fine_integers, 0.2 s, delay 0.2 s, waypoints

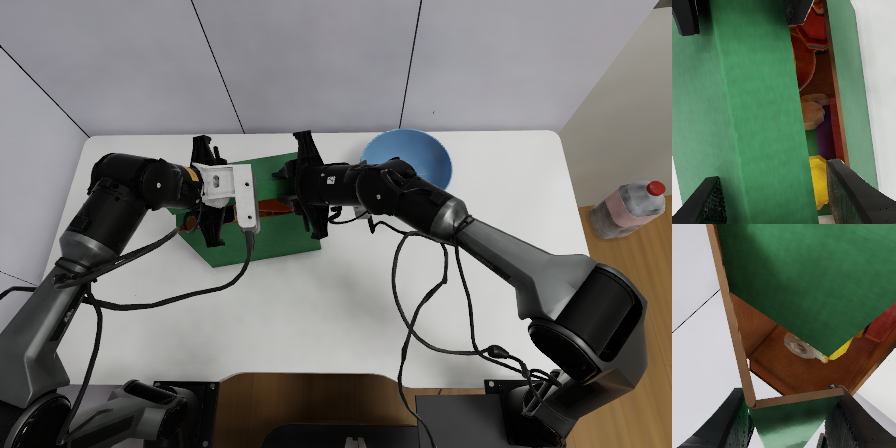R 334 102 269, 35 70 -62, -79 -13 -60, 36. L 322 186 268, 39 -23 -89, -92 -12 -37, 47. Camera 1 -3 862, 41 3 -91, 0 -100 -4
33407,10236,26936,-18672,12363,1328,3553,32160,18610,26752,-21786,20117,-6953,4692

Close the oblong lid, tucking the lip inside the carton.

33207,10237,25536,-18022,10926,-828,1754,31560,18611,26352,-21960,20269,-6555,4577
